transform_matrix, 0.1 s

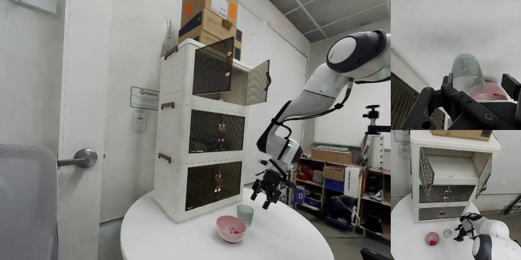R 561 -116 97, 17 47 -86, -95 31 -2, 78. Camera 148 564 442, 82 -57 -2, -57 -82 7
matrix: -0.261 -0.951 0.169 0.561 -0.825 0.310 0.473 -0.116 -0.502 -0.016 -0.865 0.097; gripper: 0.078

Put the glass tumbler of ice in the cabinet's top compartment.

matrix: -0.248 -0.941 0.231 0.569 -0.699 0.339 0.629 -0.118 -0.670 -0.006 -0.742 0.081; gripper: 0.089
